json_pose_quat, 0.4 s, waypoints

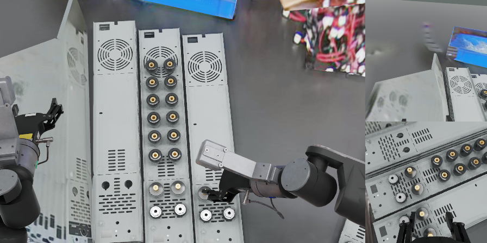R 338 10 108, 16 56 -81, 96 -29 -1, 52. L 438 376 205, 79 15 -59, 20 -98 1, 70. Camera 114 60 1097, 33 2 -94, 7 -100 0
{"right": {"position": [0.338, 0.010, 0.108], "rotation": [0.187, -0.765, -0.566, -0.241], "gripper": 0.052}, "left": {"position": [0.438, 0.376, 0.205], "rotation": [0.039, -0.887, -0.090, -0.451], "gripper": 0.070}}

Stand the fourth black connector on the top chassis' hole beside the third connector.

{"right": {"position": [0.358, -0.075, 0.110], "rotation": [0.179, -0.769, -0.565, -0.240], "gripper": 0.070}, "left": {"rotation": [0.038, -0.887, -0.090, -0.451]}}
